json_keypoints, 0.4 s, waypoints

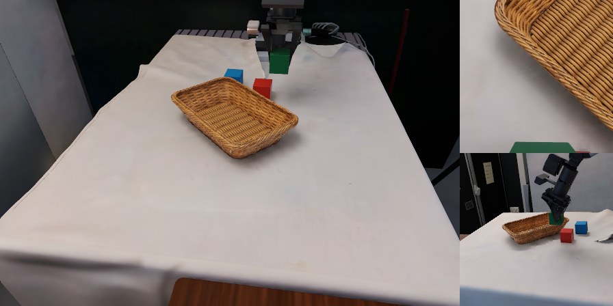R 391 17 122, 51 -2 -86, -5 -100 0, 44. Camera 1209 17 453, -77 -14 -62, -15 99 -3
{"arm": {"points": [329.6, 19.3, 225.6, 392.2, 48.7, 122.3, 388.9, -15.4, 122.1]}}

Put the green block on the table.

{"arm": {"points": [356.1, 66.9, 199.6, 414.4, 87.3, 93.8, 410.8, 38.1, 93.8]}}
